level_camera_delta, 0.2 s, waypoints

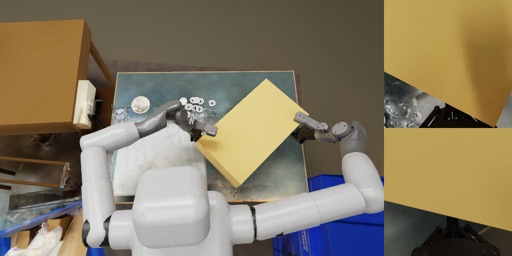R 477 1105 371, -40 87 28, 49 -5 87, 0. L 36 1125 365, 42 90 -9, -28 4 -96, 0. Camera 1182, -1 94 34, 100 1 0

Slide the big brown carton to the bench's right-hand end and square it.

R511497515503503498500 L520496472497500498500
